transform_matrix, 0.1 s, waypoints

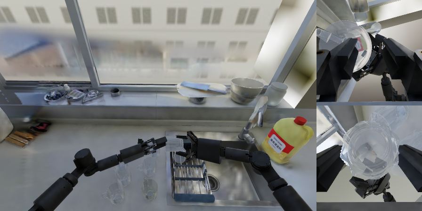R 573 -100 187, 44 83 -34, -66 4 -75, 67. L 566 -30 218, 36 -93 9, -26 -1 97, 34. Base. Camera 116 0 805, 78 -1 -63, 0 -100 0
right matrix: 0.610 -0.656 0.444 0.573 -0.556 0.045 0.830 -0.100 -0.565 -0.753 -0.337 0.187; gripper: 0.067
left matrix: 0.897 -0.260 0.356 0.566 0.367 -0.010 -0.930 -0.030 0.246 0.965 0.086 0.218; gripper: 0.034
base: 0.000 0.000 0.000

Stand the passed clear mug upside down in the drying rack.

right matrix: 0.656 -0.597 0.462 0.577 -0.593 -0.028 0.805 -0.115 -0.467 -0.802 -0.372 0.182; gripper: 0.027
left matrix: 0.892 -0.278 0.356 0.568 0.353 -0.061 -0.934 -0.021 0.282 0.959 0.044 0.214; gripper: 0.035
base: 0.000 0.000 -0.001
